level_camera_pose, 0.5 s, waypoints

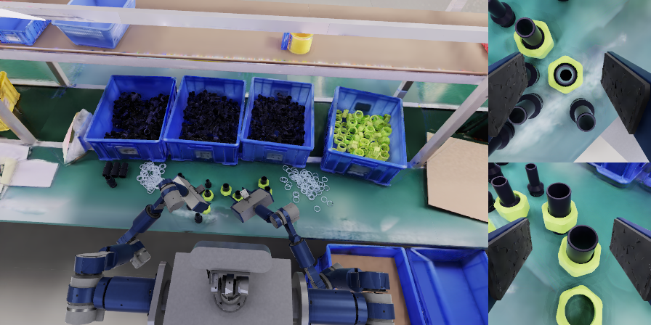R 4 1149 584, -43 63 65, 81 -4 58, 60. L -148 1139 553, 30 91 27, 66 1 -75, 57. Camera 1246, 2 84 55, 100 -3 0
R501787396457563565581496558060 L463785388530591527566501425057

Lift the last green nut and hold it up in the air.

R511795384457528586589499545065 L463785388530591527566501425056
